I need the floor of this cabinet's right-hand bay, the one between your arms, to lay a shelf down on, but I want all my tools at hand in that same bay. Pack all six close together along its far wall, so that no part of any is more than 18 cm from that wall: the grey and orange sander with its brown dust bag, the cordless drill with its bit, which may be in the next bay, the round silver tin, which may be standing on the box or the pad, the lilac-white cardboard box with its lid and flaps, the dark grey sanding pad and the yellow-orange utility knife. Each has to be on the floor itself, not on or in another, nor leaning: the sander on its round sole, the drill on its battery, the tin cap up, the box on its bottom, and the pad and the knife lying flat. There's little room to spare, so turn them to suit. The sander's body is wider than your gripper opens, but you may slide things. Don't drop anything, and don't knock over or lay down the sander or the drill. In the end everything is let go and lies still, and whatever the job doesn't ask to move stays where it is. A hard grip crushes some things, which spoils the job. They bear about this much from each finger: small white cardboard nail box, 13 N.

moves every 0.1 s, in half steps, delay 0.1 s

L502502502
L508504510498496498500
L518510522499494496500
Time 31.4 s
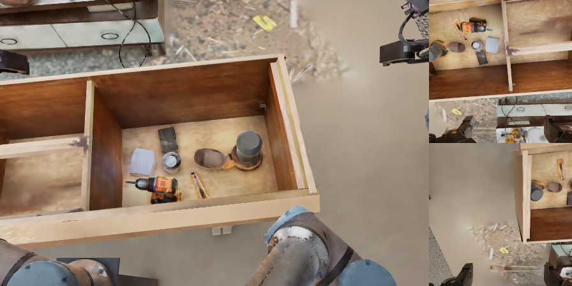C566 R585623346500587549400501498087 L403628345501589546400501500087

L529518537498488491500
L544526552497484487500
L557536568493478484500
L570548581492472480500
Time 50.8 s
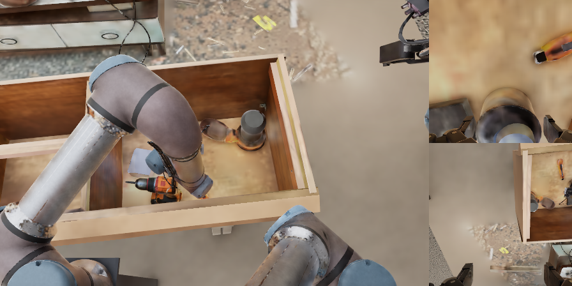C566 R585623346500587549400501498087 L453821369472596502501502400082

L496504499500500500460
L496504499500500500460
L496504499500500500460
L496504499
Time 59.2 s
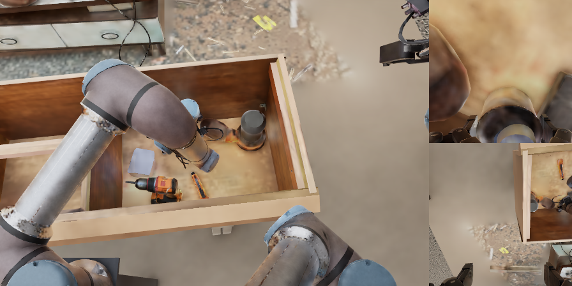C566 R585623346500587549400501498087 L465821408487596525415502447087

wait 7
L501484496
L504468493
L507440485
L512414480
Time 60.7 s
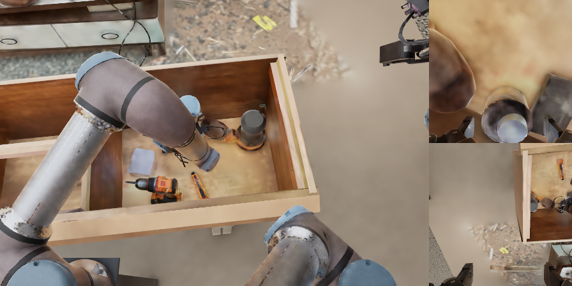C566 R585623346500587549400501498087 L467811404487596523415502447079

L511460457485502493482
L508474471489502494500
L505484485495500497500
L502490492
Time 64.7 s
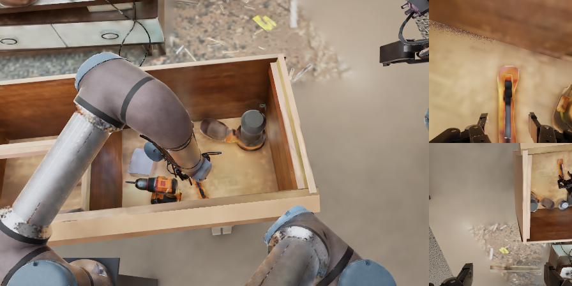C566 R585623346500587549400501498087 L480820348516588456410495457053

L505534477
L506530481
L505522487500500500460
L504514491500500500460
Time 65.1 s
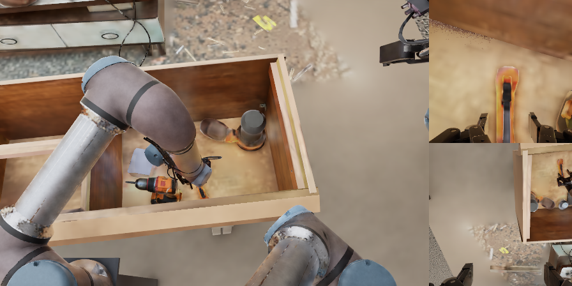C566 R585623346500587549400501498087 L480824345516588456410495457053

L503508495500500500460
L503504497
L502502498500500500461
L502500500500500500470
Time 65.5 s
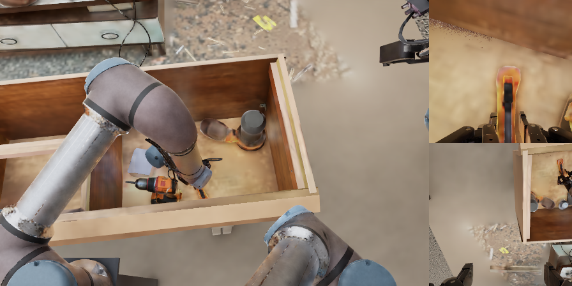C566 R585623346500587549400501498087 L480825345516588456410495457029

L502500500500500500470
L502500500500500500470
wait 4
L500474500
L500448500
L500422500500510500490
L500402502500518500490
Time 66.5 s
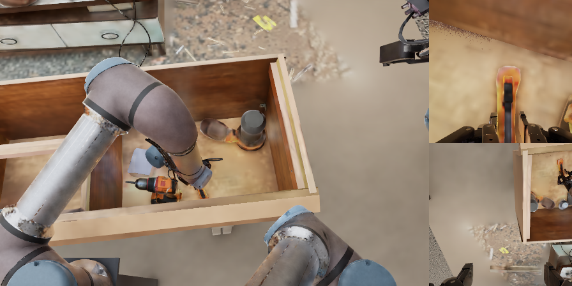C566 R585623346500587549400501498087 L481823345516588456410495457029

L498376502500534500490
L498352502500546500490
L496334501500554500490
L496320499500560500490
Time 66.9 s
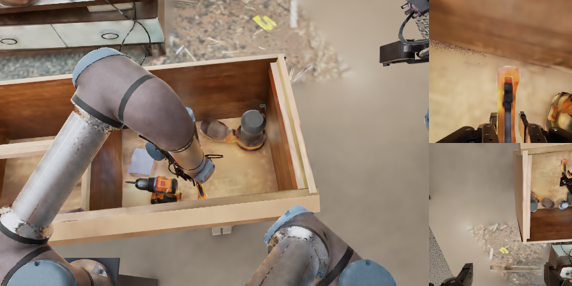C566 R585623346500587549400501498087 L481807345509588454404495471029

L496358499500546500490
L496356499500548500490
L496352499500550500490
L496336499500556500490
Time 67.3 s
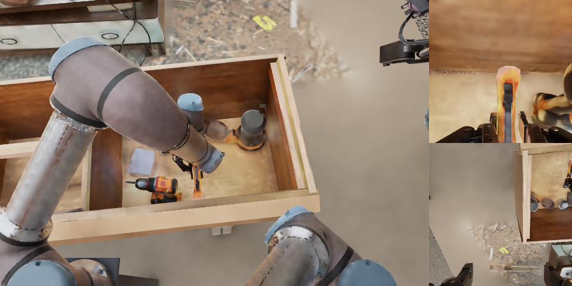C566 R585623346500587549400501498087 L480791345500588453401495489029

L496324501500560500490
L494316501500562500490
L494356499500548500490
L494354499500550500490
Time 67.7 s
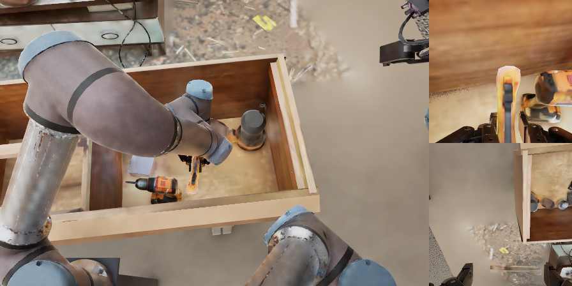C566 R585623346500587549400501498087 L480772345489588454401495513029

L494350499500550500490
L494336499500556500490
L496342501500554500490
L498354502500550500490
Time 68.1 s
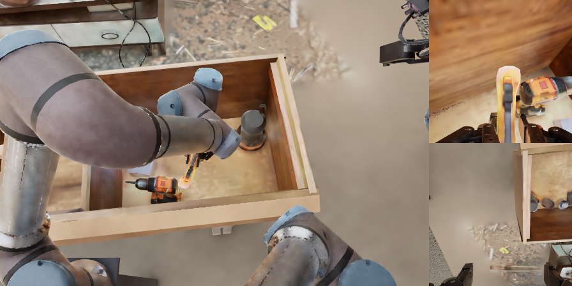C566 R585623346500587549400501498087 L480754345480588458406495534029

L498394502500536500490
L498428502500524500490
L498458502500512500490
L498476502500506500490
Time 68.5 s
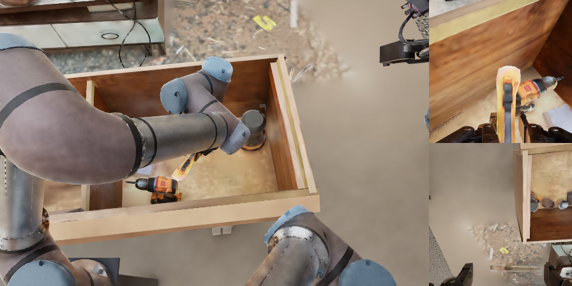C566 R585623346500587549400501498087 L480741345473588461413495549029

L498486502
L498490502
L498494502
L498496502
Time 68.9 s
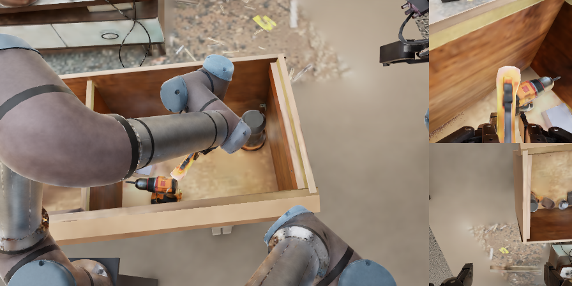C566 R585623346500587549400501498087 L480739345472588462414495550029

hold
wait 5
L502506502500502500490
L497518514500506498490
L491538531503514495490
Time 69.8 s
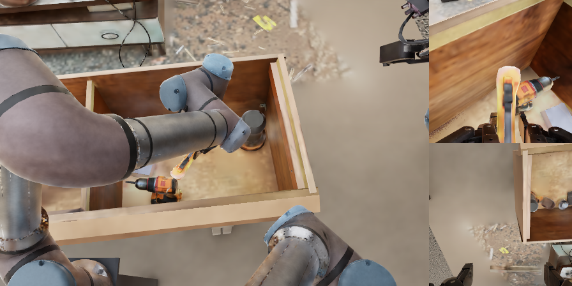C566 R585623346500587549400501498087 L479738345472588462414495551029

L482562553504524491490
L473586576504536489490
L463610596507546487490
L451630612507554485490
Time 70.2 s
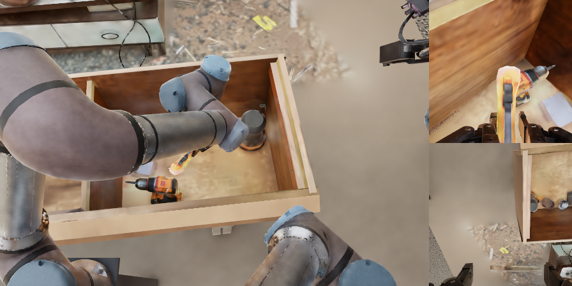C566 R585623346500587549400501498087 L478745351472590466419497558029

L436648623509562486490
L422660633509568488490
L407670635510574490490
L393676634510576494490
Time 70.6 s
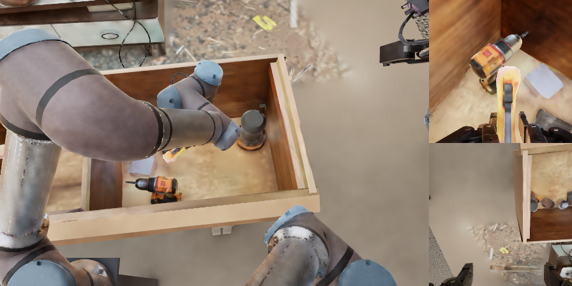C566 R585623346500587549400501498087 L471761365471593476435499576029

L380680629509578498490
L369678621508578502490
L360672609507578508490
L354664595506576511490
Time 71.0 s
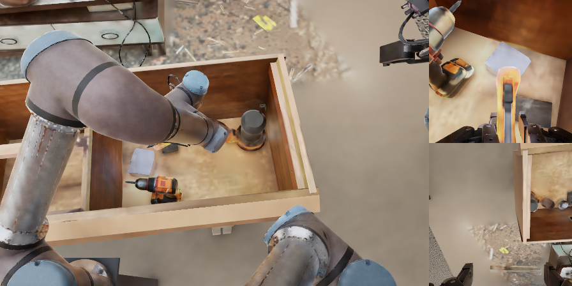C566 R585623346500587549400501498087 L457783381467594490462497593029

L352652580503572515490
L355640565502566517490
L362624550500560518490
L373608536498552518490
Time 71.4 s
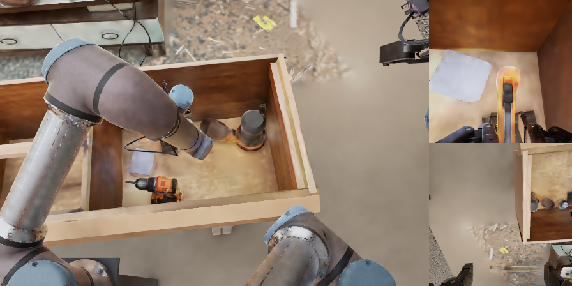C566 R585623346500587549400501498087 L440801392461592503492494599029

L388590525499544516490
L408572517497536514490
L432552510498526510490
L456532505498516508490
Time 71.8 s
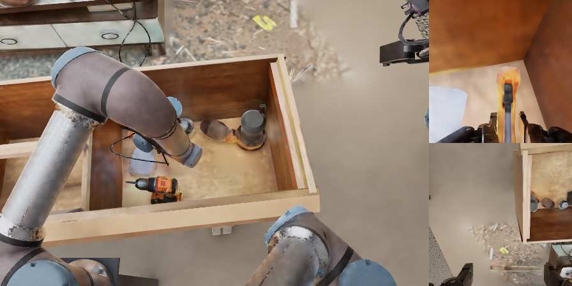C566 R585623346500587549400501498087 L426813396457589511512494599029

L475518501499510504490
L488510499
L494506499
L496504499
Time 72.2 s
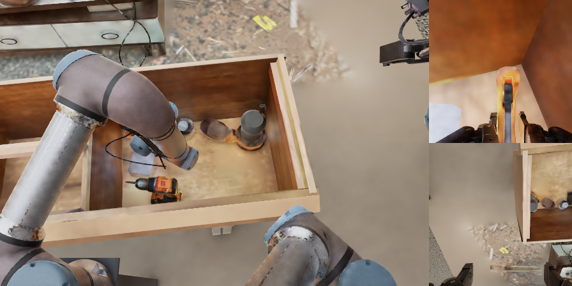C566 R585623346500587549400501498087 L422816396455589513517495598029

L497502497
L498502498
hold
hold
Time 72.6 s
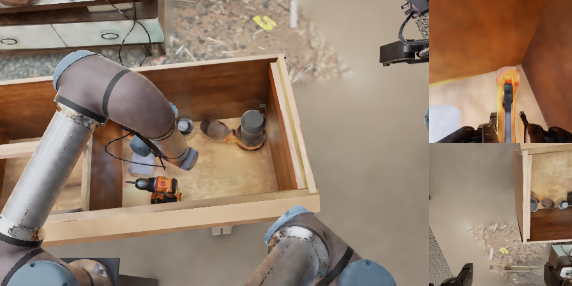C566 R585623346500587549400501498087 L422816396455589513518495598029

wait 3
L495508505500502500490
L488518510500504500490
L484524515500506500490
L484528517502506500490
L487530514
L492532510
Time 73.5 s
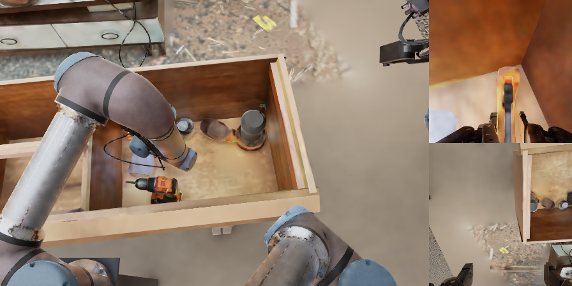C566 R585623346500587549400501498087 L420819397455588513520495598029

L496534507
L499530506
L499526504
L499516504500500500516
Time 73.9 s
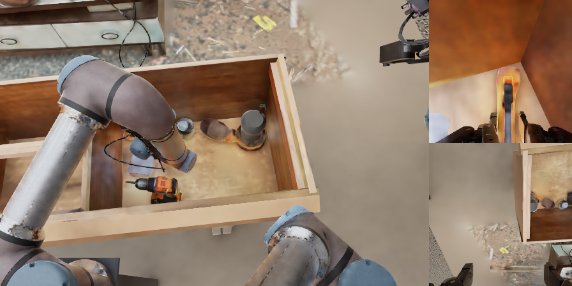C566 R585623346500587549400501498087 L420823398455588514521495598029

L499510504500500500516
L499504504500500500516
L500502502500500500516
L500502502500500500511
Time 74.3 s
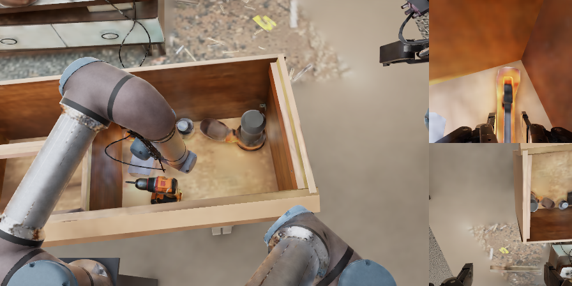C566 R585623346500587549400501498087 L419824398455588514521495598040

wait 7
L507484497
L515470495
L528444492
L541420489
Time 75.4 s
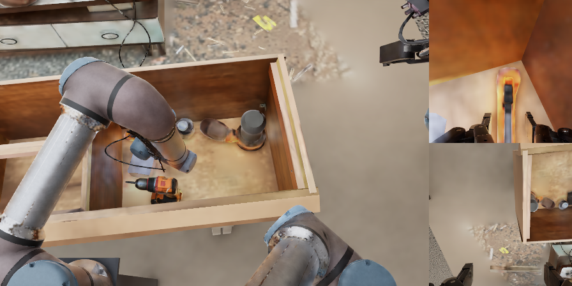C566 R585623346500587549400501498087 L420823398455588514521495598045

L545410483499500494500
L543406479497498487500
L547388471494496478539
L550372466492494470539
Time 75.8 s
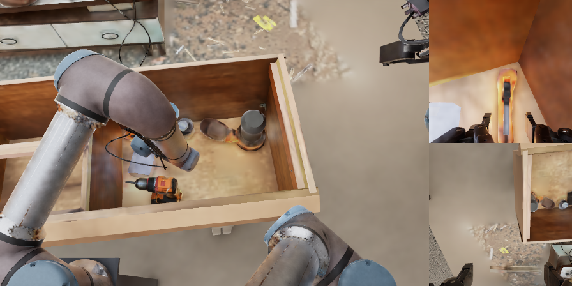C566 R585623346500587549400501498087 L424814396457589514521495598045

L556356459490492463539
L559346455488492461539
L559340453489490459524
L560338452489490457509
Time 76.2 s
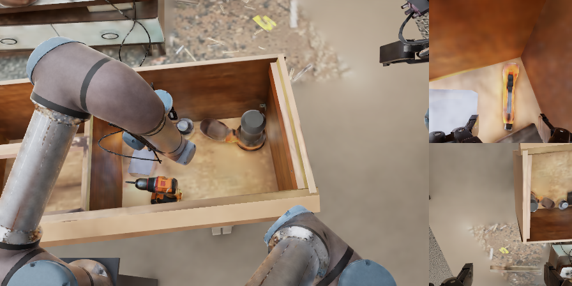C566 R585623346500587549400501498087 L431798392469595509517496598080

L560336452489490457500
L560336452487490456500
L554352457488492461500
L547370461491494465500
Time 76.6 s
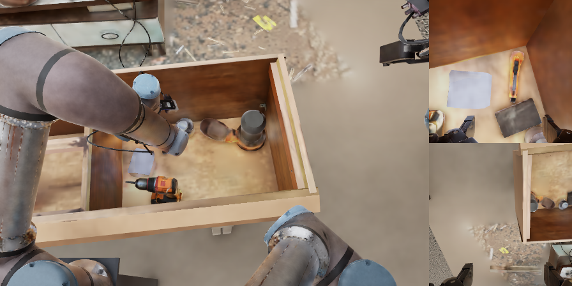C566 R585623346500587549400501498087 L438778386487599503513499599085

L533408470493496476500
L521440480495496485500
L513466488498498491500
L505482495
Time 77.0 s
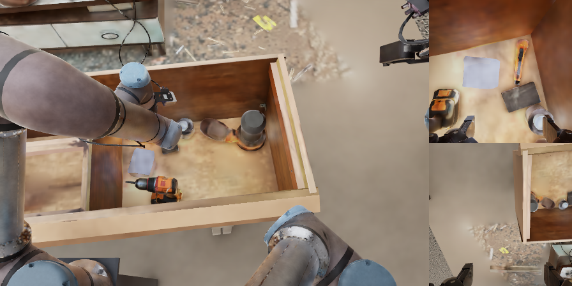C566 R585623346500587549400501498087 L443766383498600500511501599085

L503490497
L502494498
hold
hold
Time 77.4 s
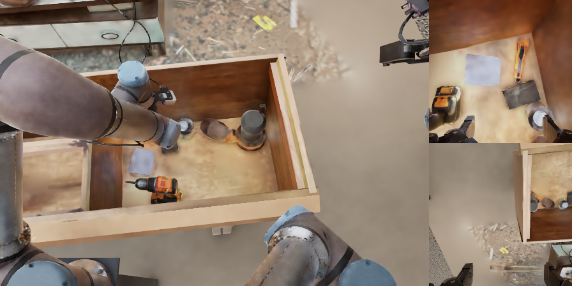C566 R585623346500587549400501498087 L443764382499600499510501599085

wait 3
L511508480
L533522423
L555536348
L565542275
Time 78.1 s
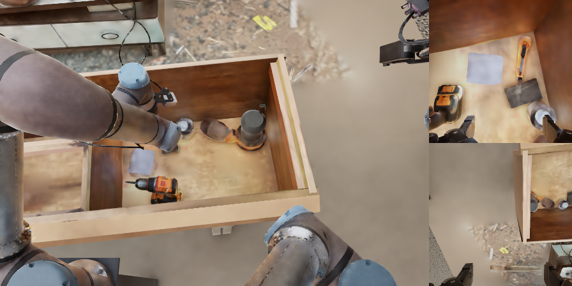C566 R585623346500587549400501498087 L445765379499600499510501599085

L553534305
L538524279
L520510287
L507502315
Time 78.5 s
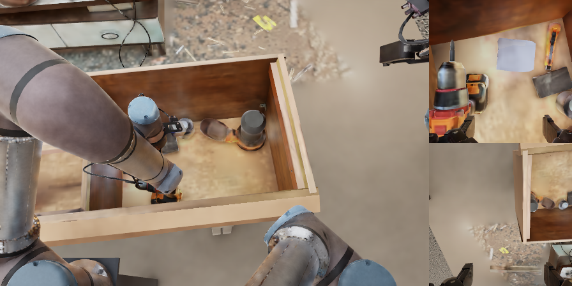C566 R585623346500587549400501498087 L452770354499600499510501599085

L501498365
L497496418
L497496456
L498498479
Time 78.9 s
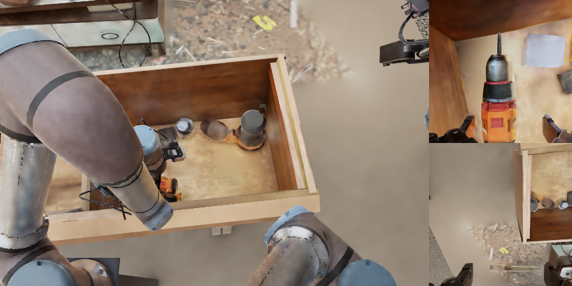C566 R585623346500587549400501498087 L452770336499600499510501599085

L500498492
hold
hold
hold
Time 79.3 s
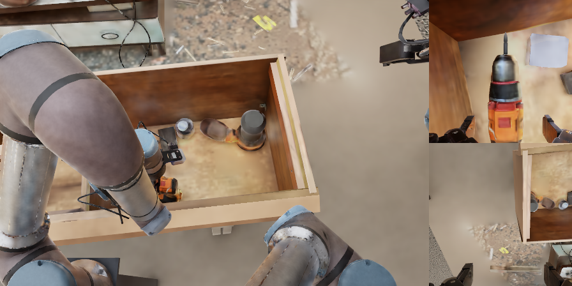C566 R585623346500587549400501498087 L452770334499600499510501599085

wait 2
L500512500
L498524500
L497534497
L497544497
L497548497
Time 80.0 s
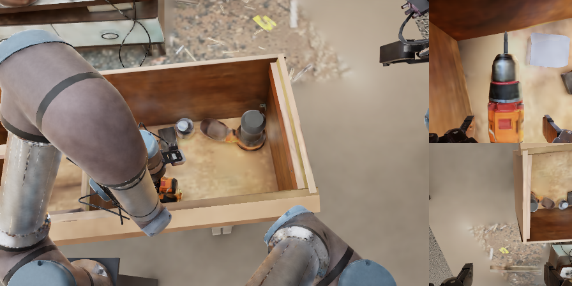C566 R585623346500587549400501498087 L452772334499600499510501599085

L497548497
L498550500
L498550500
L498548500
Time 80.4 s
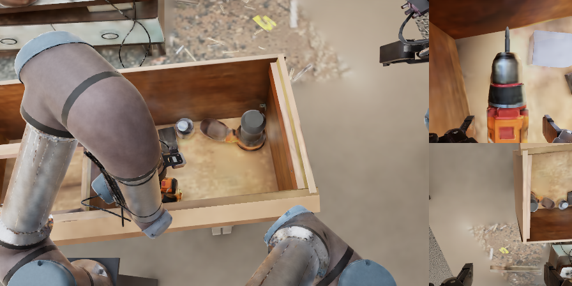C566 R585623346500587549400501498087 L452777334499600499510501599085

L498538500500500500460
L498526500500500500460
L498514500500500500460
L498506500
